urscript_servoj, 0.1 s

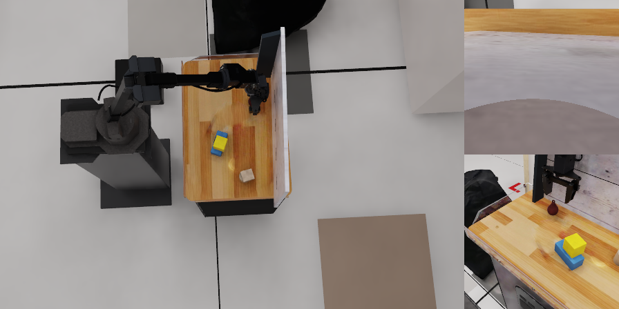R joints 7 21 4 -2 63 9, 367 44 78, -1 -1 -100, 0 -100 1, 56. Camera 297 -381 1489, 0 19 -98, 100 -5 -1
servoj([0.1305, 0.3590, 0.0761, -0.0429, 1.0935, 0.1561])
rq_move(0)

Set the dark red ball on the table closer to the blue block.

servoj([0.1517, 0.3728, 0.0548, -0.0356, 1.0854, 0.1654])
